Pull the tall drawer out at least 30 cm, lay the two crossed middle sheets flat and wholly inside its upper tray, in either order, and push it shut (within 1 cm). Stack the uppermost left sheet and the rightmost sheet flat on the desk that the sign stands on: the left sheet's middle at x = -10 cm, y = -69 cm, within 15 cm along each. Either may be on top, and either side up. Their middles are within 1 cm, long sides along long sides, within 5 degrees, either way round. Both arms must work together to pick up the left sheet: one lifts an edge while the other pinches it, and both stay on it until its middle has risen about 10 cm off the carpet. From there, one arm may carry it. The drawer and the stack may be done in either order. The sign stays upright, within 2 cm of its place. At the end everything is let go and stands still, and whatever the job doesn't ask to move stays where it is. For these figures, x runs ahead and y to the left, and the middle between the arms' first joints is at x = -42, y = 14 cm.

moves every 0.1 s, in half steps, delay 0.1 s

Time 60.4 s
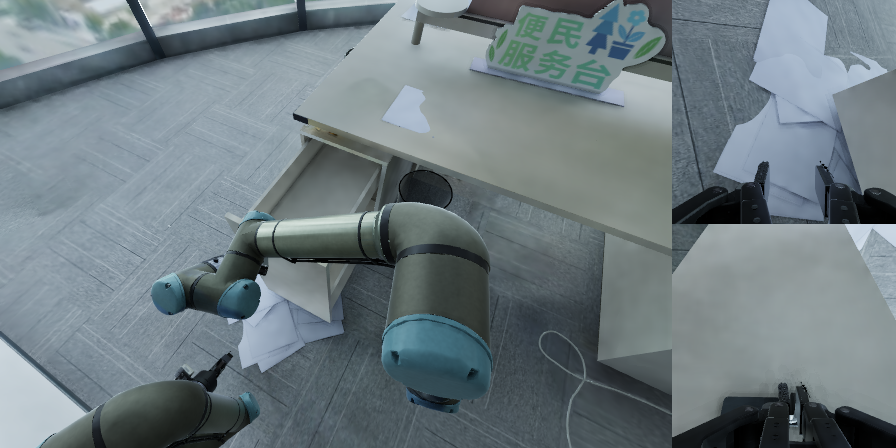C559 R448691341534570563412501547009 L401785281514579560562446557040

R494502489
R496502491
R496502491
R494502492
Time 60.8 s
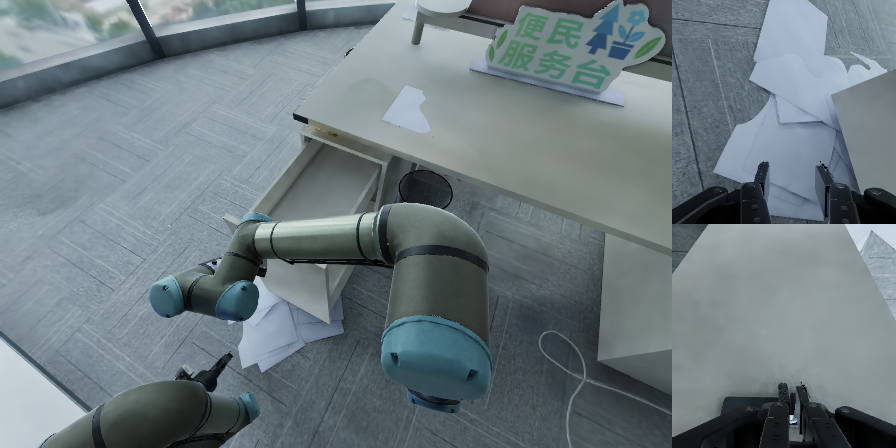C559 R447691340534570563412500547009 L401785281514579560562446557040

R496502491
R496502491
R496502491
R496502491
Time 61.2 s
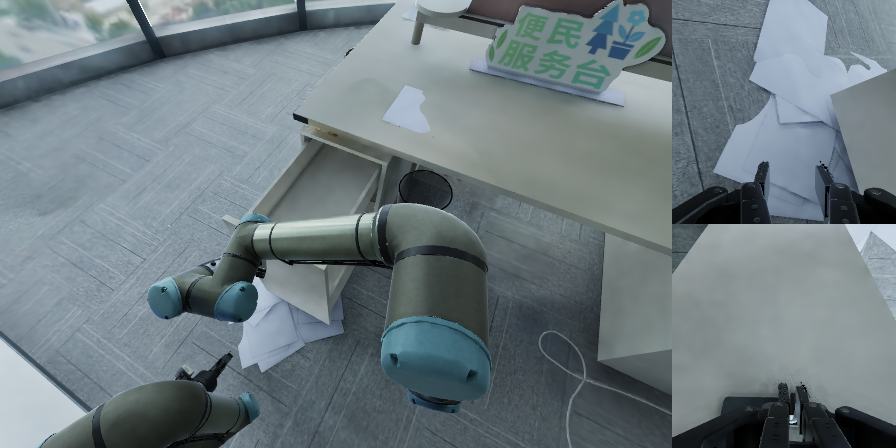C559 R447691339534570563412500547009 L401785281514579560562446557040

R496502491
R496502491
R494502492
R496502495
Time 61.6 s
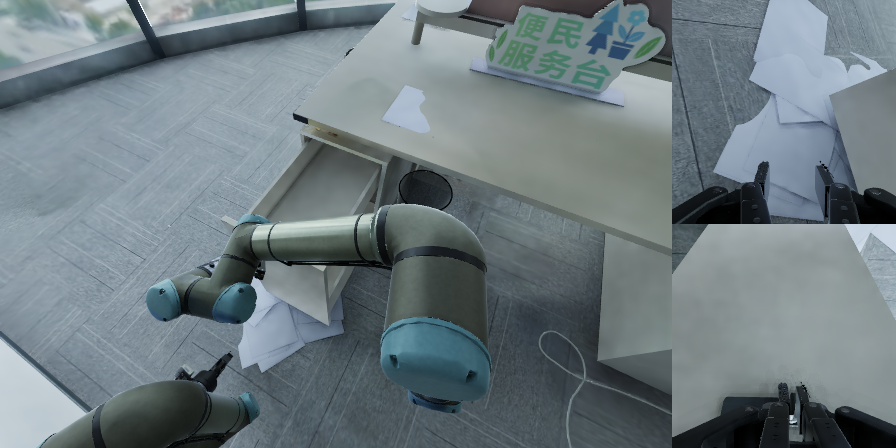C559 R446691338534570563412501547009 L401785281514579560562446557040

R498502497
R498502497
R498502497
R498502497
R498502497
R498502497
R498502497
R498502497
R498502497
R498502497
R498502497
R498502497
R498502497498500501532
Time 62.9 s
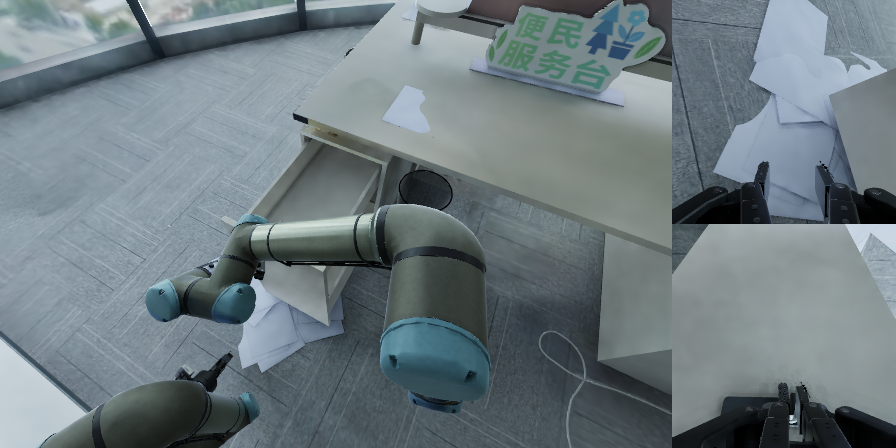C559 R446691338534570563412501547009 L401785281514579560562446557040

R498502497498500501532
R498502497498500501532
R499500498501500502518
R499500498501500502505
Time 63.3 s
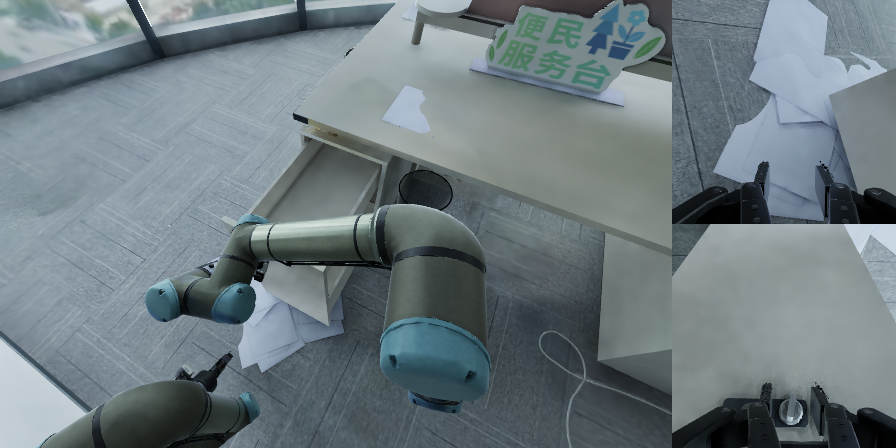C559 R446691338534570562412501547041 L401785281514579560562446557040

hold
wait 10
R496490498
R488460491
R478416481
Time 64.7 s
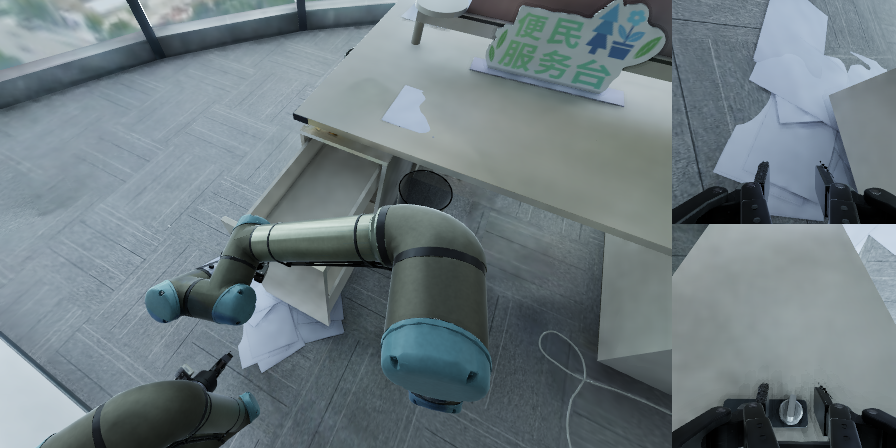C559 R445690337534570563412500547040 L401785281514579560562446557040

R474374469
R478346461
R489332456
R502332453
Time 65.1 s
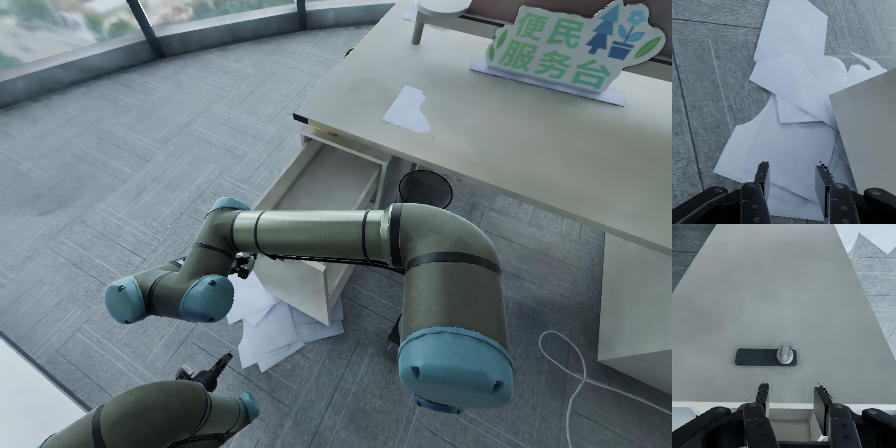C559 R442664331534570563412500547040 L401785281514579560562446557040

R514346455
R520374463
R516418475
R509462488
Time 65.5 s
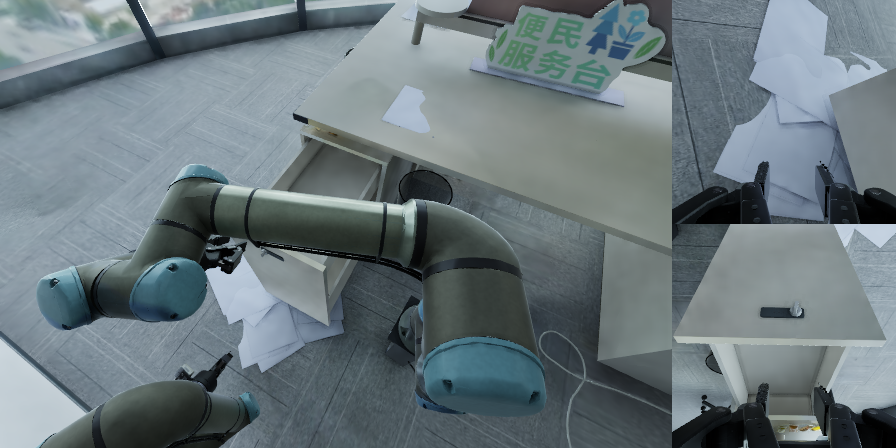C559 R444641324534570563412500547040 L401785281514579560562446557040

R503490498
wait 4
R499500506497502500500
R502498523496508501500
R506496548494514502500
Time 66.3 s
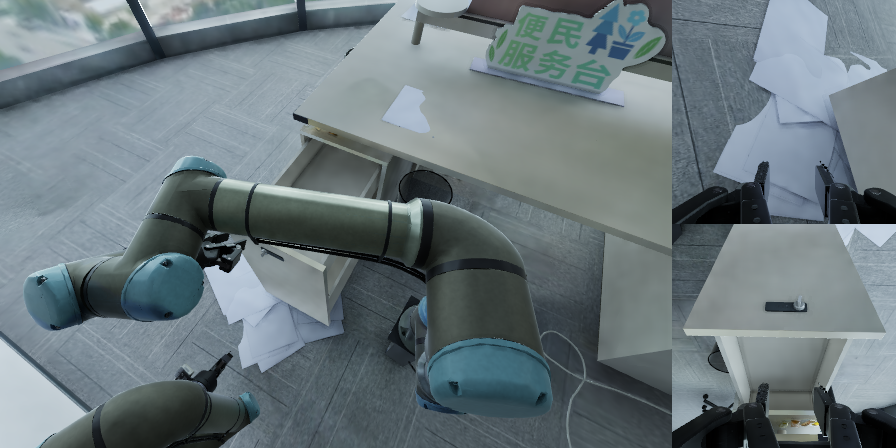C559 R445639325534571561413500549040 L401785281514579560562446557040

R509496576492522503500
R515494601488528504500
R522492623485534506500
R535490644484540509500
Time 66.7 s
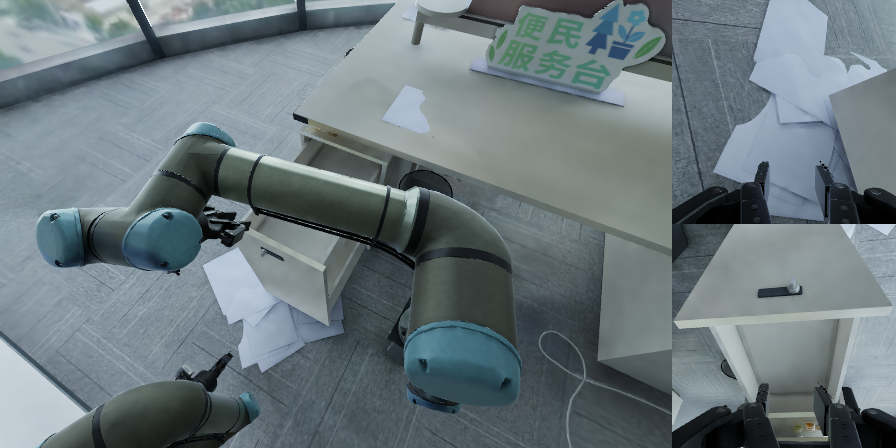C559 R448638341541576550422501562040 L401785281514579560562446557040

R547488660484544512500
R563486675482548513500
R580484685482550516500
R601482692483554518500
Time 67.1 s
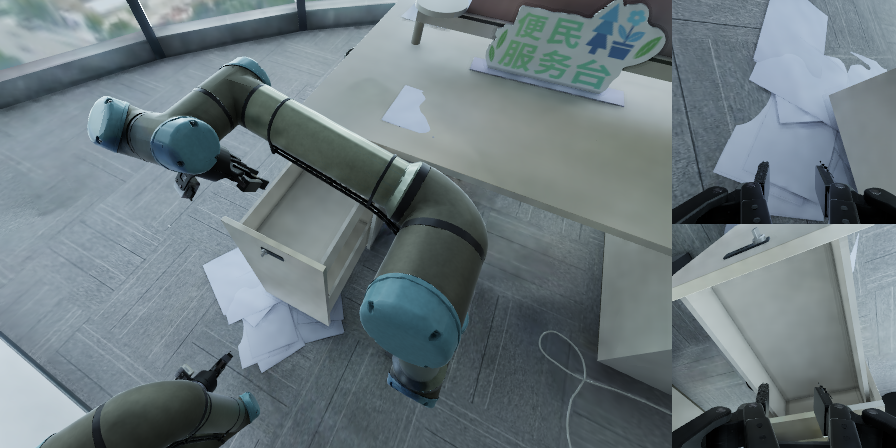C559 R458635371546584529442503582040 L401785281514579560562446557040

R619480693486556521500
R640478690488556524500
R659476686489556526500
R677474677492556526500
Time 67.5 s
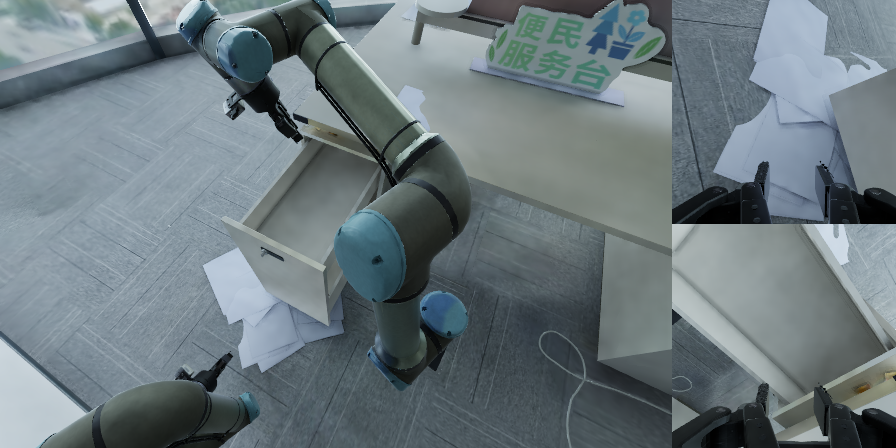C559 R482630405539592507473504596040 L401785281514579560562446557040

R692472664495554526500
R705472647499552528500
R710472628502550526500
R714470610504548525500
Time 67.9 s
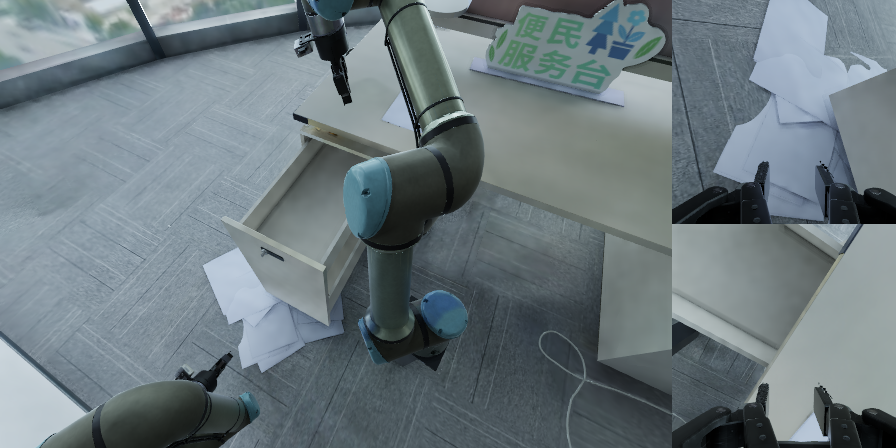C559 R518624433523597495506504600040 L401785281514579560562446557040

R713472591507546522500
R705472571508542521500
R691476552509538518500
R676476538508532517500
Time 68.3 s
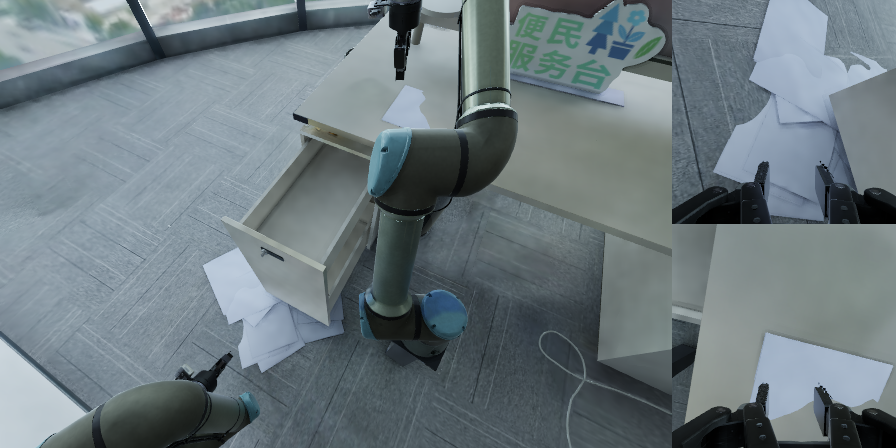C559 R555619447508600496532501595040 L401785281514579560562446557040

R652480526507528512500
R625484517507522510500
R592490509505518506500
R556494505504510505500
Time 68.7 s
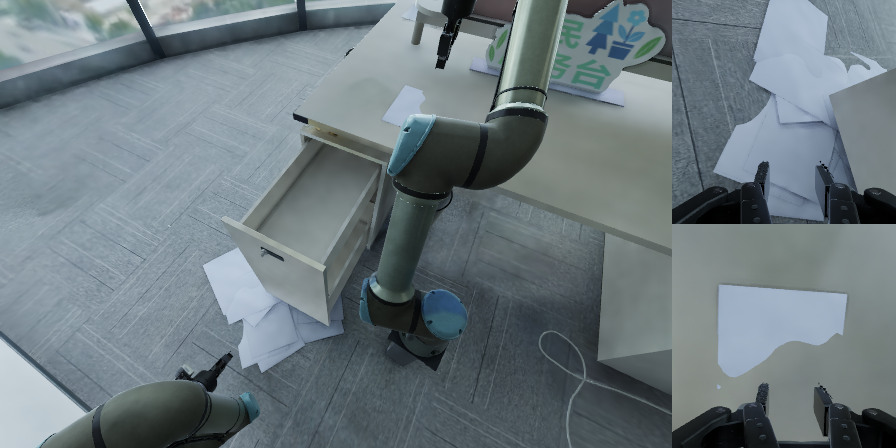C559 R579615450501600499546500589040 L401785281514579560562446557040

R524498502
R507502502
hold
hold
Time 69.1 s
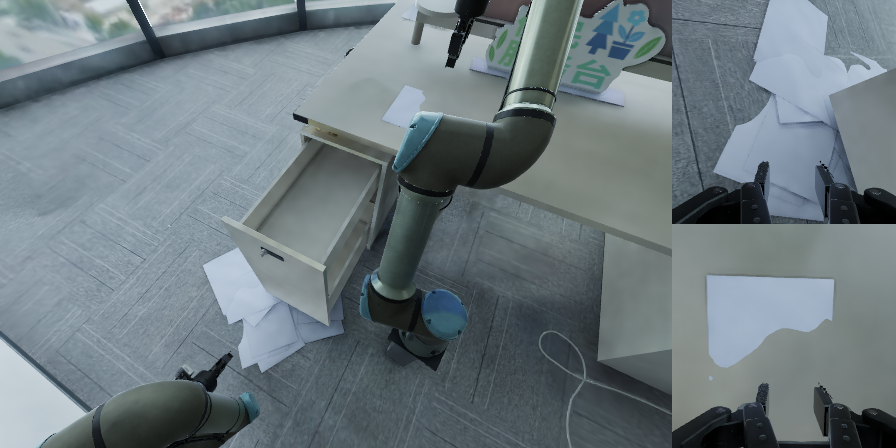C559 R582614450500600500548500588040 L401785281514579560562446557040

R500504500
R500504500
hold
hold
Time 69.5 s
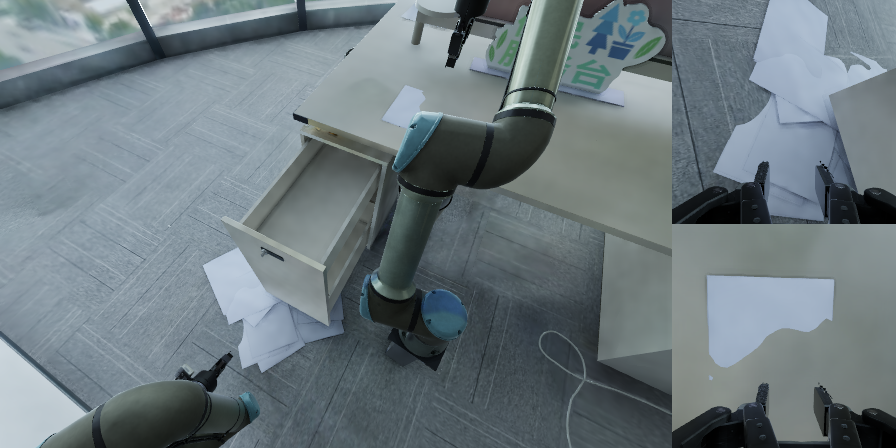C559 R582615450500600500548500588040 L401785281514579560562446557040

hold
L500500503
L496504505499496498500
L493508510496492495500
L489516516496488491500
L486520521493486488500
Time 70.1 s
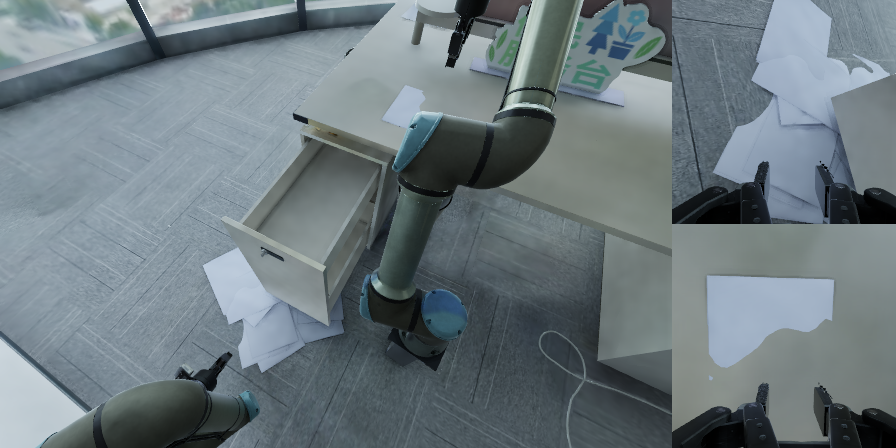C559 R582615450500600500548500588040 L400786283514580559558445560040

L482524526492480486500
L479526528488476484500
L477532532487472482500
L473534538486470481500
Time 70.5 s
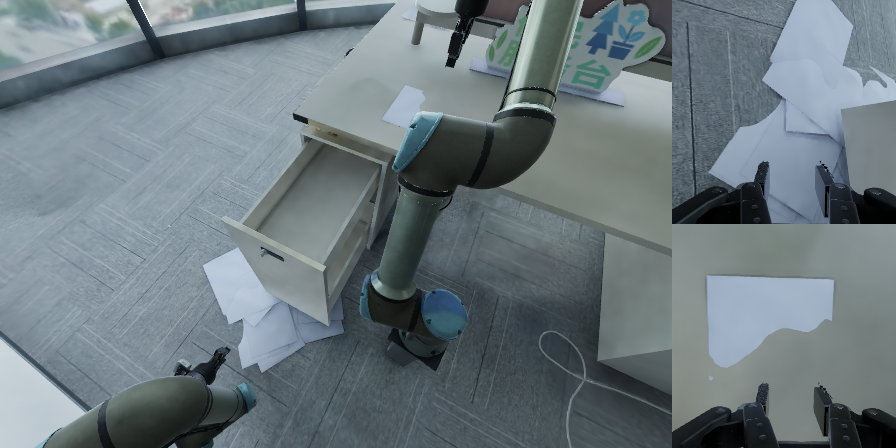C559 R582615450500600500548500588040 L396790287514582556544444571040

L472536543484466479500
L469538546484462479500
L470538547483460478500
L467540550483456478500
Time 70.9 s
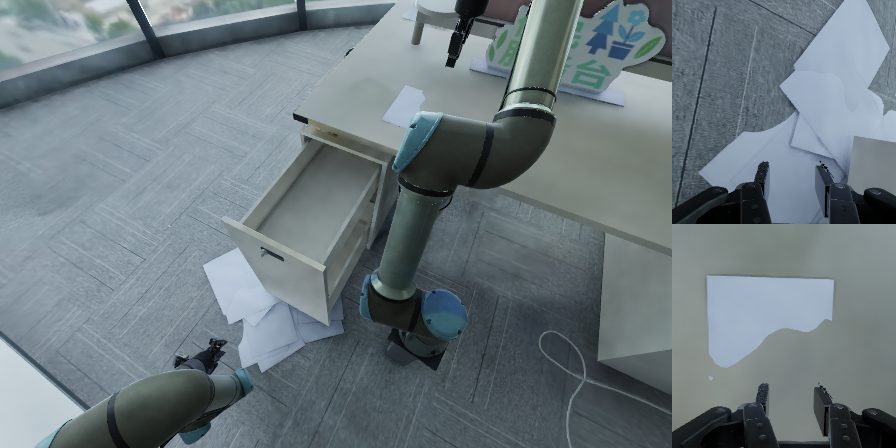C559 R582615450500600500548500588040 L390797295513585551519448583040

L467538552480454477500
L465538554480452477500
L468536554480450477500
L466534555480448477500
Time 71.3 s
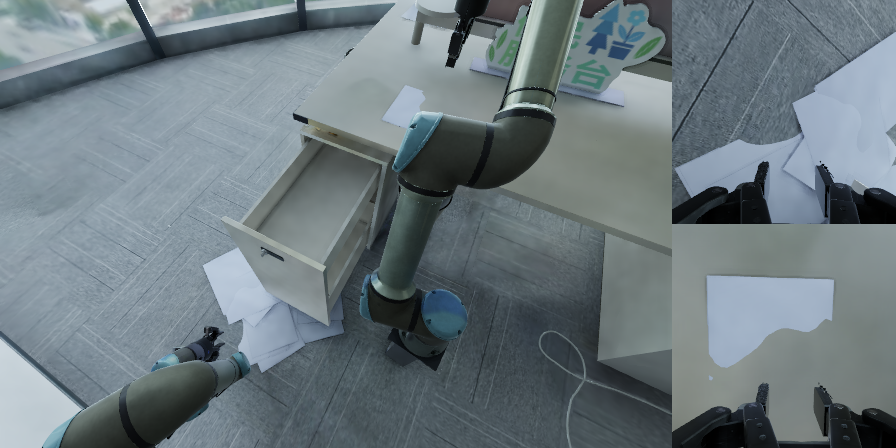C559 R582615450500600500548500588040 L384803305511589544486458589040

L469534556479446478500
L467530557479446478500
L469528556480444480500
L469524556480442483500
